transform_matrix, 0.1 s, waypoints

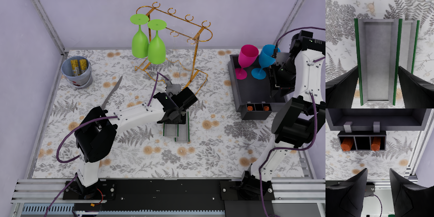R 332 -426 194, 16 -1 -99, 1 -100 1, 35. L 280 -15 77, 52 -3 -86, -4 -100 1, 64. Camera -173 11 945, 50 1 -86, 1 -100 -1
right matrix: 0.987 0.006 0.159 0.332 0.008 -1.000 -0.010 -0.426 0.159 0.011 -0.987 0.194; gripper: 0.035
left matrix: 0.856 -0.039 0.516 0.280 -0.027 -0.999 -0.030 -0.015 0.517 0.012 -0.856 0.077; gripper: 0.064

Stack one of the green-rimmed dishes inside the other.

right matrix: 0.992 -0.002 0.123 0.332 -0.003 -1.000 0.006 -0.425 0.123 -0.007 -0.992 0.190; gripper: 0.036
left matrix: 0.854 0.004 0.520 0.278 0.008 -1.000 -0.005 -0.038 0.520 0.008 -0.854 0.070; gripper: 0.050
